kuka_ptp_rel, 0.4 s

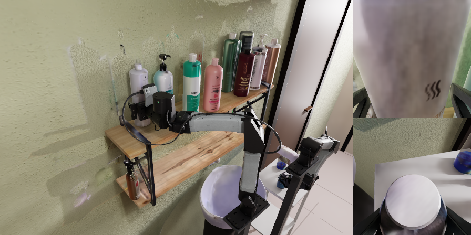R joints -91 202 72 59 -58 -69, 139 -438 92, 85 -19 -50, -21 -98 1, 57. L joints 37 94 84 8 41 0, 458 436 847, 100 -7 -2, -7 -100 1, 98. Camera -312 861 1325, 66 -52 -54, -62 -79 1

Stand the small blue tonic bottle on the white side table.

R: PTP_REL {A1 0.10, A2 2.34, A3 2.27, A4 -1.49, A5 4.88, A6 -0.06}
R: GRIP(16.2)
L: GRIP(97.9)
